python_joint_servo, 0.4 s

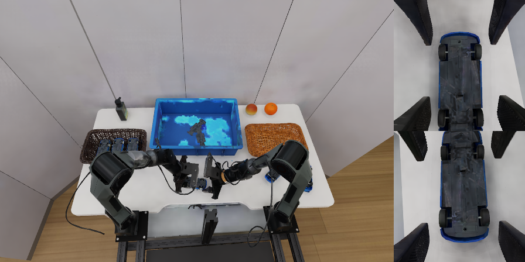R joints 48 102 -26 -50 -22 21, 156 -22 48, 10 61 -79, 99 -17 -1, 65. L joints -41 98 -40 -42 31 93, 166 55 74, -7 -40 -92, -99 17 1, 61. Camera -192 35 1018, 55 -2 -84, -4 -100 0
right.servo_j([0.829, 1.788, -0.460, -0.866, -0.382, 0.373])
right.gripper.move(0.065)
left.servo_j([-0.721, 1.714, -0.693, -0.738, 0.548, 1.627])
left.gripper.move(0.061)

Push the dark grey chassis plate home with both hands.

right.servo_j([0.838, 1.744, -0.487, -0.977, -0.361, 0.508])
right.gripper.move(0.066)
left.servo_j([-0.657, 1.670, -0.672, -0.715, 0.585, 1.657])
left.gripper.move(0.062)
